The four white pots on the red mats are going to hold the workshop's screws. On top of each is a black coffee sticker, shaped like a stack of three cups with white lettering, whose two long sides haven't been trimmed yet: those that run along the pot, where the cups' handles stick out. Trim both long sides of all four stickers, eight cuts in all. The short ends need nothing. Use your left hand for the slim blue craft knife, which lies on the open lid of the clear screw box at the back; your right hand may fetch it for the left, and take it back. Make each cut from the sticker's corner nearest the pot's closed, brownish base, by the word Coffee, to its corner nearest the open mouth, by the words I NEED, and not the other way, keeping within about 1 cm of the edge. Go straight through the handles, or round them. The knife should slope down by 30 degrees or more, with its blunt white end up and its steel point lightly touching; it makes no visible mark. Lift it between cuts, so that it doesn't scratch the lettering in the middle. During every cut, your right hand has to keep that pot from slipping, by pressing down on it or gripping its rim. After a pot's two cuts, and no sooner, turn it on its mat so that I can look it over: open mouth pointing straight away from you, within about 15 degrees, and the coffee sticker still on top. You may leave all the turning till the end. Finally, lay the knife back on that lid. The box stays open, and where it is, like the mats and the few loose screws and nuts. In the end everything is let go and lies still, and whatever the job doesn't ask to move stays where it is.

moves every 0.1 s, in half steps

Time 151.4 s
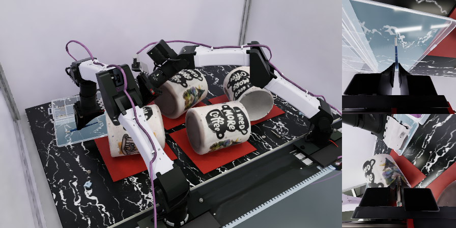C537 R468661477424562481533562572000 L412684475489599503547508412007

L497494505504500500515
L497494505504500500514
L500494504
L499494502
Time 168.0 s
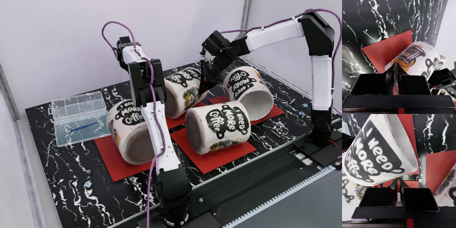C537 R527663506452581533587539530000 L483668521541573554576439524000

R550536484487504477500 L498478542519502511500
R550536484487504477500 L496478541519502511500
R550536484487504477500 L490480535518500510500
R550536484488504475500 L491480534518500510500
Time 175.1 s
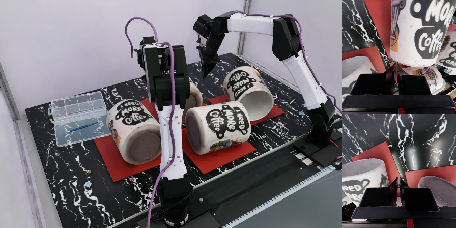C537 R534661535477594525596517524000 L493661485516586548591468527000

R532440424502490488500 L507484479494504511500
R531440421501488489500 L502480483496502511500
R537440406500486487500 L503476481497502514500
R527444421500488491500 L505480487498502512500
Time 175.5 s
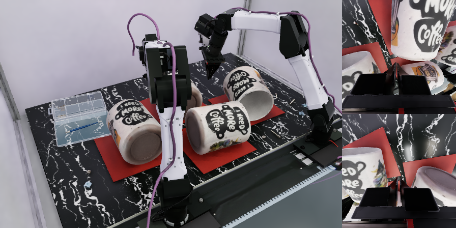C537 R537658527481595525595512527000 L494658482513588546592471527000

R523442419504486493500 L506480489498504512500
R526444419504486493500 L506482489498504512500
R534446405503484490500 L508480486498504512500
R524450422501486494500 L506484489499504511500
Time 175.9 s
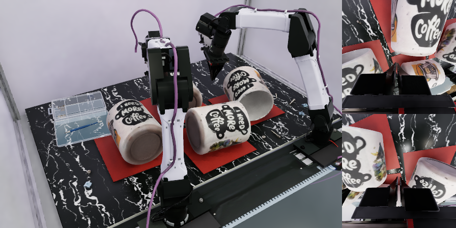C537 R540652515483595524593508535000 L494655479510589545594476526000

R523448419502486496500 L509482491500504509500
R526450419502484496500 L511482492500506509500
R532452404503482495500 L516482491499506511500
R525454420502484496500 L515486494500506509500
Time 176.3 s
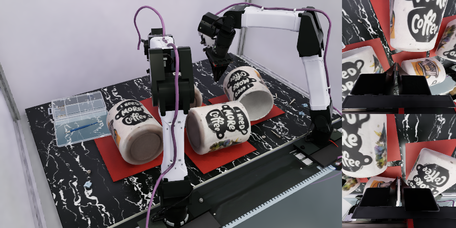C537 R542648504482595524591506542000 L496653477508589545595479524000

R524452418503484499500 L515484497501506507500
R528456420503484499500 L517484498502506508500
R533458406504480497500 L522484498502506508500
R526460423503484499500 L519486499502506508500
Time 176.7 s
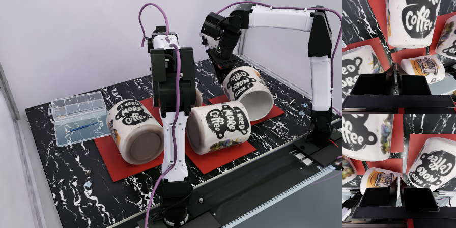C537 R543644493480595524586505551000 L498650477508589546596481521000

R525460420502482501500 L521488500502506508500
R530462420502482501500 L521490503502506508500
R535466407502478501500 L526490503502508508500
R529468422502482501500 L521492503502506505500
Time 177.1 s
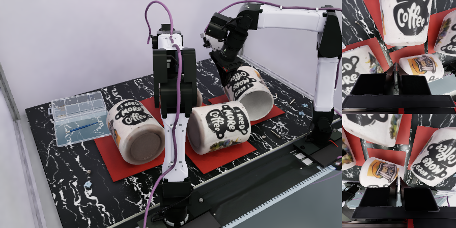C537 R545640482476595523580506559000 L501649476508588547597482517000

R529468422500480504500 L523490503504506505500
R530470423500480504500 L524490506506506506500
R534474409500476504500 L531488506506508506500
R526474423500480504500 L526492507506506506500
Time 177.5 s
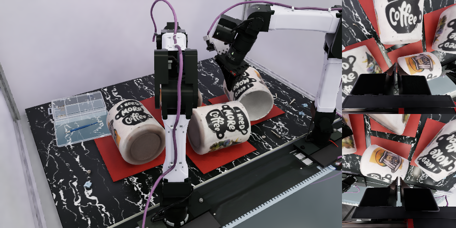C537 R548637471472594520573507568000 L505647476508587548598483514000

R526480423500480504500 L527496510506506506500
R528488424500480504500 L528498511506506506500
R534496409500474504500 L534498512506508506500
R522490426499480506500 L529500514507506504500
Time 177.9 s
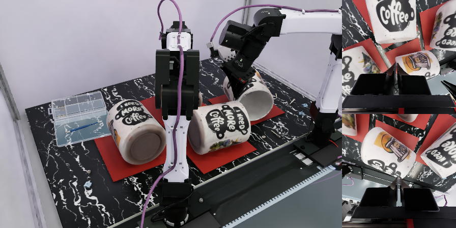C537 R552638459470594517563507578000 L509646475509587549598484509000

R519494428499480511500 L527500517509506505500
R517504432499480511500 L528502520509504505500
R524518418498476508500 L537504520511506506500
R517508432498480508500 L531506519509504505500
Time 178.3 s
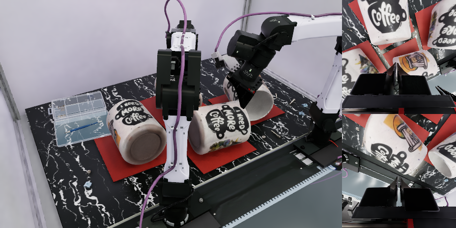C537 R555640450467593513554507584000 L513645476510586550599485506000

R509514437500482509500 L528514520509502505500
R507524440501482510500 L525524521509500505500
R514540428502476508500 L531532522508500507500
R509524441501482510500 L528526520507500504500
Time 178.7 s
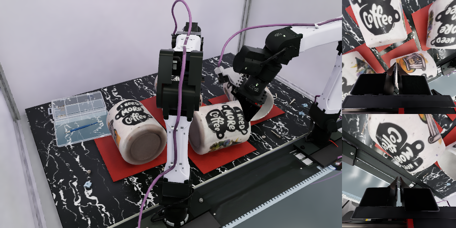C537 R558648439465593510541506591000 L517647477510584553599487501000

R499530456505486512500 L523538521501498503500
R491540470509488516500 L516554520496494503500
R493556471514488517500 L516572516491494504500
R494538474511490513500 L516572513489494503500
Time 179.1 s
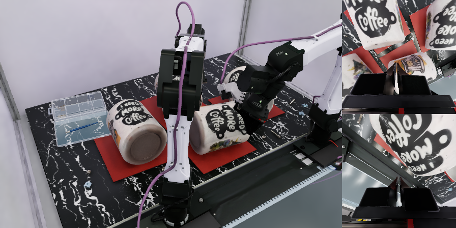C537 R559657435463592512533501594000 L519649479510584553599488500000

R483522486509494516500 L514582508480494498500
R476514498509498516500 L510580503476494494500
R484524505511500513500 L511580501475494491500
R489522503511498508500 L512576500473494490500
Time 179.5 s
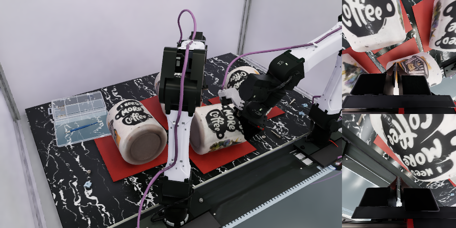C537 R558661435458590514532500595000 L520656479510587547599488501000

R491512500508498507500 L510556499480494491500
R491512500508498507500 L505546498481494489500
R493514501509498505500 L503538499481492489500
R496518503510498503500 L502536501481492489500
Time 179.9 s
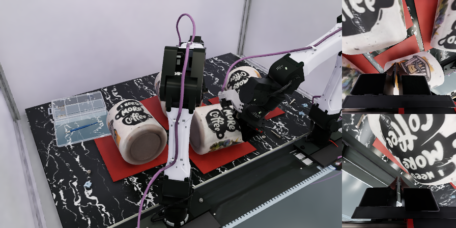C537 R556663435455588518533498594000 L521661478514590541599484503000

R496518503510498503500 L503540499479492489500
R495518504510498503500 L505542496477492488500
R495518504510498503500 L506540494477492488500
R497512501508498502500 L505534496481494489500
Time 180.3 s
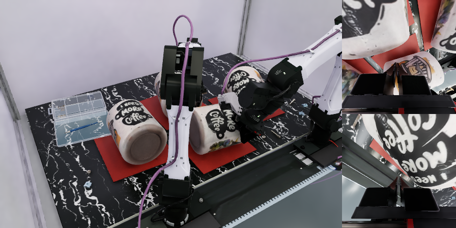C537 R556666437455587520533495594000 L522663477517592535598480505000

R498506499506498501500 L504530497483494493500
R500502496 L503526499487494495500
R500502496 L504524502490494497500
R501502494 L502526501490494497500
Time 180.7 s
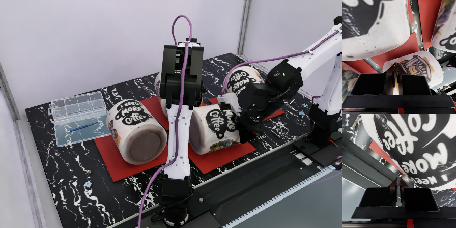C537 R555666437454586521533495594000 L522664477519592533597478506000

R503502495 L502526501490494497500
R502500496 L502524501492496498500
L500516500494496499500
hold
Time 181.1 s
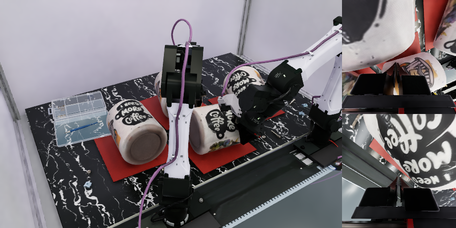C537 R555667436454586522533493594000 L522667477519594530597478509000

hold
L499496502
hold
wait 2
R496498520 L504498489
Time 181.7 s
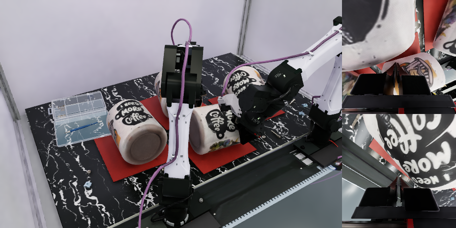C537 R555667436454586522532493594000 L522667477519594530597478510000

R490498540 L508500477
R493498546502500501500 L507502467498502499500
R497496544501502503500 L503504456493502496500
R505494532 L496498452495502493500
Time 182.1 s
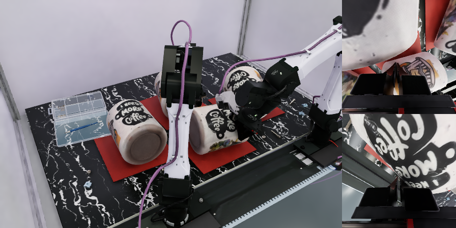C537 R555667441454586523532491594000 L522668476519594530597477510000

R512492541501502507500 L490500440490504490500
R516492550501504507500 L485502431488504489500
R519492561503506506500 L483502427487504491500
R518494567504506505500 L488506421486506492500
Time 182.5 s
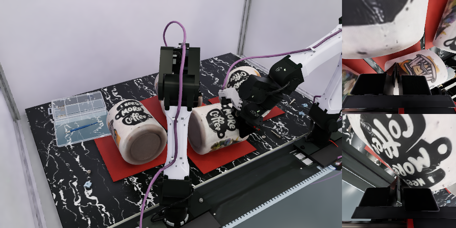C537 R556665444452585520531496595000 L518666474522592533595472513000

R516496570505506503500 L493510412484508491500
R513498573505506503500 L497514405481510492500
R510500574505506503500 L504516397480512491500
R505500575504504505500 L509518391479512493500
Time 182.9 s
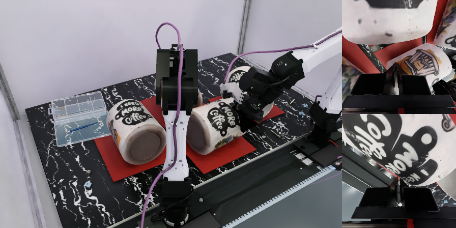C537 R558665451452586519532497595000 L514665472522590538595471514000

R500500575503504506500 L514520387477512492500
R493496576502502508500 L523522383476512489500
R486494576501502510500 L527526380474512488500
R476492573502502513500 L535530378473512487500
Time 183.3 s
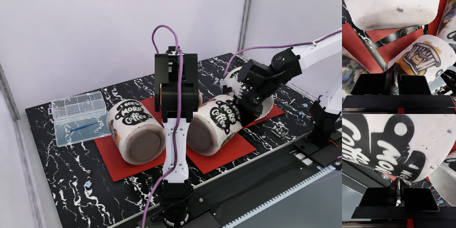C537 R560666459454587517533499594000 L512663466521588542595471513000

R471490571501502514500 L539530378473512487500
R461486568502500517500 L548532378474512486500
R452486563501500519500 L552532380474512486500
R442484557501500519500 L560532382475510484500
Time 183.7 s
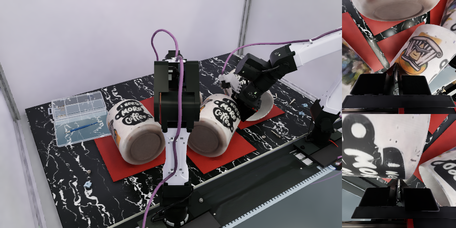C537 R562667467457589517535499594000 L512663459521587544595471513000

R431480551501498519500 L566530388475510484500
R420470547500498521500 L571530391477510483500
R412470545500498521500 L574528397477510483500
R404472543500498521500 L578526403480508482500
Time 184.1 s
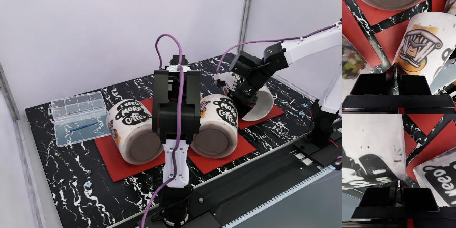C537 R561668473462591517535497594000 L514663452520587545595472513000

R500500500500500500500 L500500500500500500500
R500500500500500500500 L500500500
R511500488 L499500506
R511500488499502506500 L505500498
